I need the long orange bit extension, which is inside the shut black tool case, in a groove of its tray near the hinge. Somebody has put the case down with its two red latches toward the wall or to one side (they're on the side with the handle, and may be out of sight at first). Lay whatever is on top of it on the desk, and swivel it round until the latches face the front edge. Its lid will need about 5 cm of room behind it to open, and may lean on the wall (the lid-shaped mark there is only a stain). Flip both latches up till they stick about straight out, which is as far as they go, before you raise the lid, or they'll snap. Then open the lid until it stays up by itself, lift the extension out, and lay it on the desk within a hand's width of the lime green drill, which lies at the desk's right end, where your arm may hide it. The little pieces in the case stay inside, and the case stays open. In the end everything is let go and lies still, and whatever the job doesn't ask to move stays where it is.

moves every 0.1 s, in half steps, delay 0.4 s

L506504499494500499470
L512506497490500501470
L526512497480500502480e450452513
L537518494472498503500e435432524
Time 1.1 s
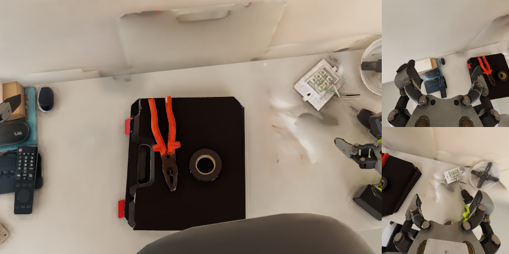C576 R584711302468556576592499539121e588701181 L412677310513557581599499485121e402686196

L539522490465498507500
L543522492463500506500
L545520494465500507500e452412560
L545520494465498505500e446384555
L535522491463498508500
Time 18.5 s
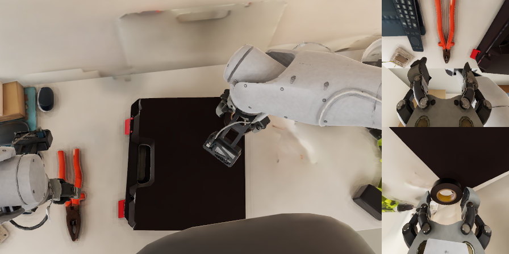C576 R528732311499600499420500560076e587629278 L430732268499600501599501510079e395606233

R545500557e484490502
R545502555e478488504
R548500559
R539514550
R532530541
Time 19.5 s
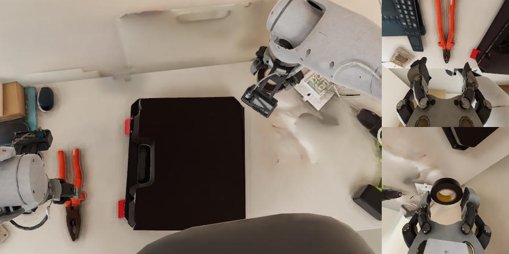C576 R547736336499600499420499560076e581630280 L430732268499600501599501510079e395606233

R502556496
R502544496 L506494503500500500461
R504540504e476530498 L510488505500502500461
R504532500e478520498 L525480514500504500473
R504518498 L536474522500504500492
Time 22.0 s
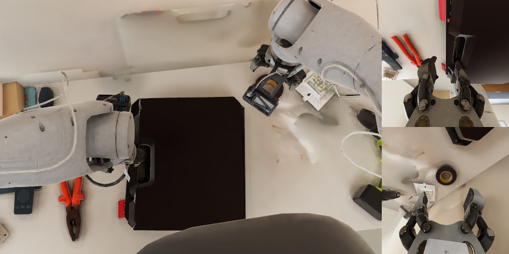C576 R548736336499600500421500561093e573625280 L464737287499600501600501497040e418616258

R502486498e484484496 L506506503
R502488498e482482496 L506506503
R504488500 L508506501
R500492500 L506506501
L504502500
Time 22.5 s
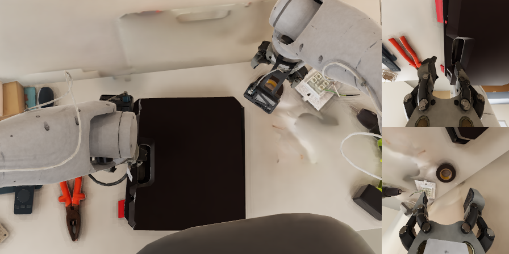C576 R548733337499600500420500561093e572622279 L465739287499600501600501496040e419617259

hold
hold
L504500500
hold
hold
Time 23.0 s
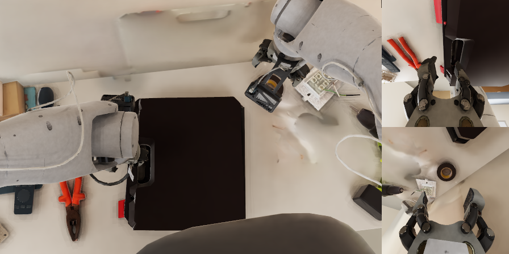C576 R548730337500600500420500560093e570619279 L465740288499600501600501496040e419618259

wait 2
L502514500
L504526502500502500500
L502540498
L500548500
R501500492504500502500e498482496 L496540496
R504500484507502507500e509470491 L496526498
R509496467515502512500 L496512500500500502485
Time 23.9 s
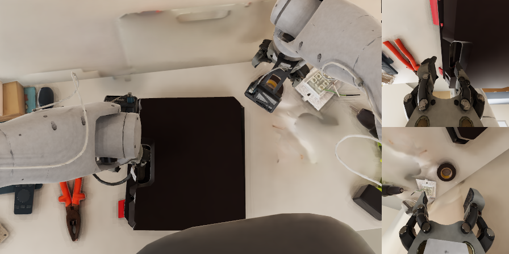C576 R548731337500600500420500560093e570618279 L466743288500600501600500496040e420620260

R511494453520504518500 L496506500500500502485
R510492437522504524500 L497502494500494500491
R508490435524504526500 L499502488500488500500
R513492433524508526500 L501502472500476500500
R513494433522508526500e600492462 L504502458498468500500
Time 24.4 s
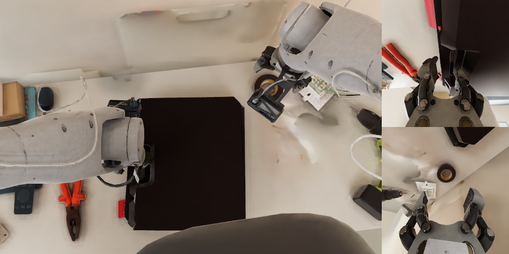C576 R549731332494599509421490561093e575613276 L467750288500600501600500495031e422626261

R511494433519508528500e602506462 L511502449496464500500
R508494435519510530500 L515502449498462500500
R510496435515512532500 L521500450498462498495
R511498433511514531500 L523502452498460496505e487520493
R514496435507516529500 L527502454498460498500e500508500
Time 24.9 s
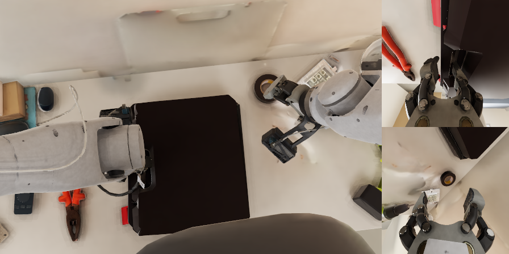C576 R550729317472591531429459558093e596605268 L467750283498600502599501515030e418628260

R512496435501516528500 L522500460498464502500
R512494439499516526500 L526500462498464500500
R512494439502514522500e555524455 L530500465498462498500
R512494437504512520500e548524459 L531500471498460498500e517506510
R512494437504510520500 L532500477498462498500e521506512
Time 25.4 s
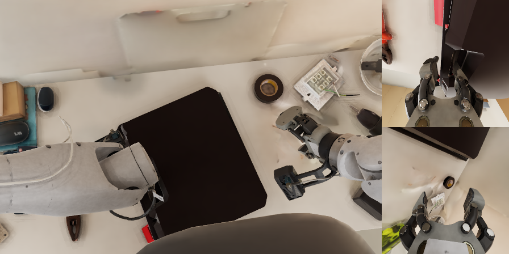C576 R552728301454576545450436558093e614609259 L472750273498600502587501549032e413635257

R512494437506510519500 L530500483500462500500
R512496439508510517500 L532500485500462500500
R512498437508508517500 L535500489500462500500
R513500433506506517500 L537500494498462500500
R513498433508506517500 L538500500498462500500
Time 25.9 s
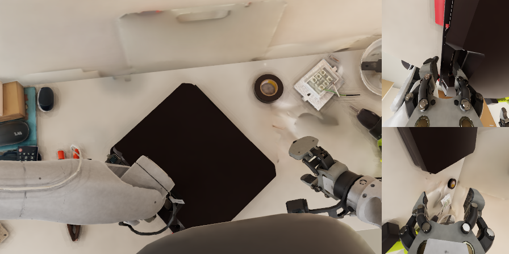C576 R555726285444564553469425559093e625615250 L480750266499600500564500577032e416638259

R512498435508506517500e542548440 L538500502500462500500
R514500439509508515500e543548432 L540500506500460500500
R517498449511508515500 L539500508500460500500e518538500
R514500461507506511500 L541500510500462498490e519542496
R511506473503504506500 L543502510500460498490
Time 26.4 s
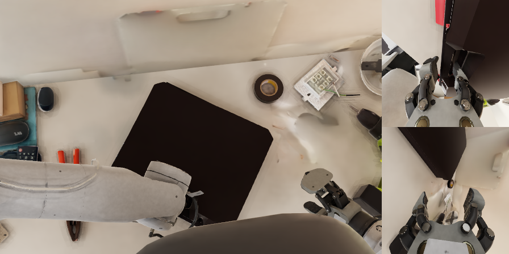C576 R557724269438550560484416552093e632623243 L489750264498600499533501595032e421644260

R505502488 L543500510500462498504
R504502496e508506479 L539500510500464500500
Re508502479 L529500507500474500500
R502500504 L522500506500482500500e511528493
R502500504 L510500505500492500514e501522492
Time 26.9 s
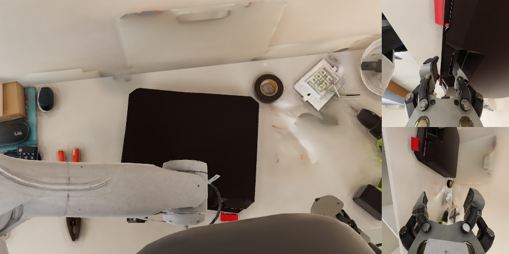C576 R559723259436539566494412547093e638631233 L499750266499600499497501600032e427652261

L504500502500498498509
L500484502500500498505
L500474502
Re506502484 L500478504
Re506502482 L500482504
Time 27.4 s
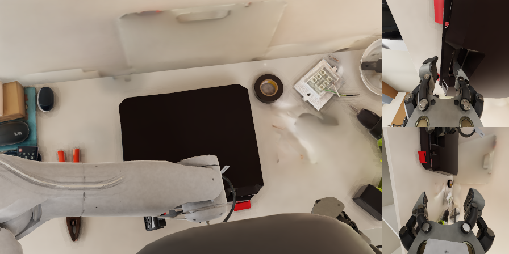C576 R559723259436539566494412547093e639631230 L504750268499600499480501598038e431657260

L498482502
L500482502
L500484504
L500484502
L500484504
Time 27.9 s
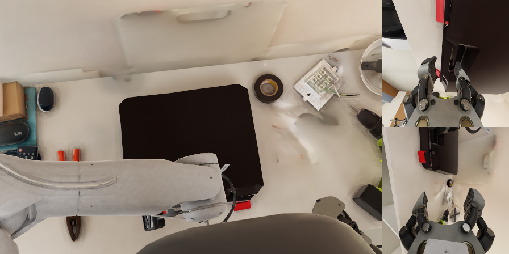C576 R560723259436539566494412547093e639631228 L504746267499600499480501598040e429656260

L500486502
L500490504
Re503502486 L498494502
Re503502488 L498496502
hold
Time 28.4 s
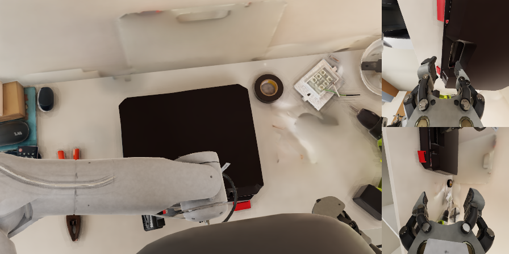C576 R560723259436539566494412547093e639631228 L504742267499600499480501598040e429654261

hold
hold
hold
hold
hold
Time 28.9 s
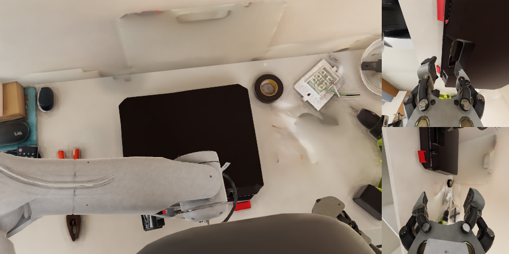C576 R560723259436539566494412547093e640631226 L504741268499600499480501598040e428654261

R494506501498500498500 L500498502502506502540
R488512503496500498500 L498496502502510502540
R471520509492502495500 L496492504504522500540
R459528512489502493500 L491488505508532501523
R450528519485502492500 L489486507508536501511
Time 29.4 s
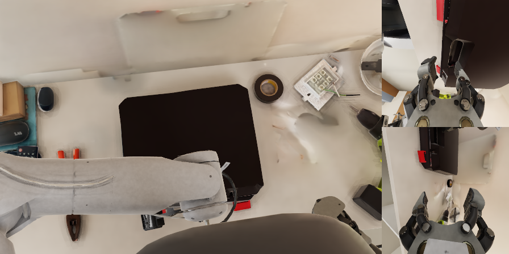C576 R560724259436540566494412547093e640632226 L504741268499600499480501598046e428653261

R450530521483500492500 L489486505508538503500
R447526525484500494500 L489486507508538503500
R449528527484502494500 L491486505506540501500
R445522525492504499500 L489486507506538501500
R444520523502508504500 L489488507506538501500e492462503
